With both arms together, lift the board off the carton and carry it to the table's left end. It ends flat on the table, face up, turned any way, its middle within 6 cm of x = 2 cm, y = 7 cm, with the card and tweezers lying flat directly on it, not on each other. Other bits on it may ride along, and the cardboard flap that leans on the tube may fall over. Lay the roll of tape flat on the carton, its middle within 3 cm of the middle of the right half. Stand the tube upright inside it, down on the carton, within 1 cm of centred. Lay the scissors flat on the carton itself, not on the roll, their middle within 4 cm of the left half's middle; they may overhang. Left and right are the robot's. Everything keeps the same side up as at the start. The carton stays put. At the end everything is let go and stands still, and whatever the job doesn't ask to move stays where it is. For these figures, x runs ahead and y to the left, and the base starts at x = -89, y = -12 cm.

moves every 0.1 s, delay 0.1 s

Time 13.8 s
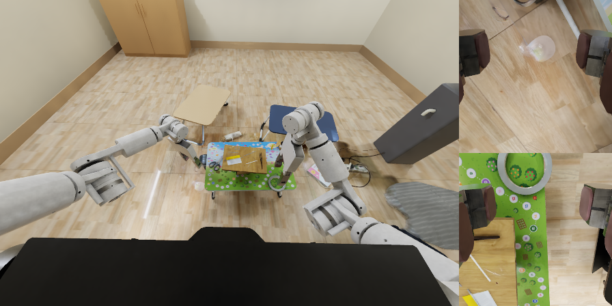C553 R571696358500600500490500400101e595626290 L437733401509599514582501443102e390608314 E500554

Re511496502 L501496499502500499500
R503500501 L502497498502500498500
L501497499
L500497499501500499500
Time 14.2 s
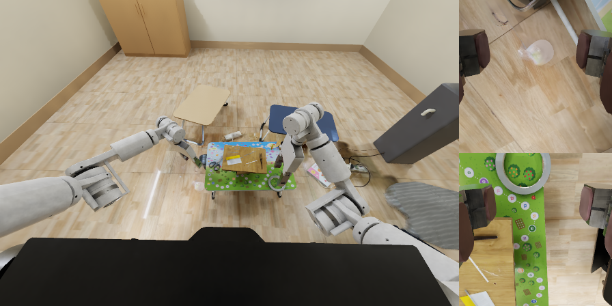C553 R571696357500600499491499400101e597626291 L438732401511598517582500442102e385611311 E500554

L501496500
L500497499501500499500
L501498499
Re508496501 L501498498501500499500
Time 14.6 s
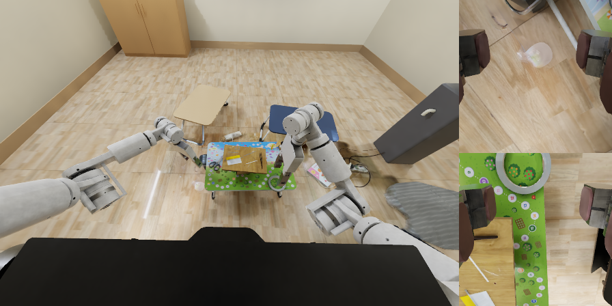C553 R571696357500600499491499400101e598626291 L438730401513597519582500442102e383612310 E500554

Re508496502 L500497499
hold
L500499500
L501498500501500499500
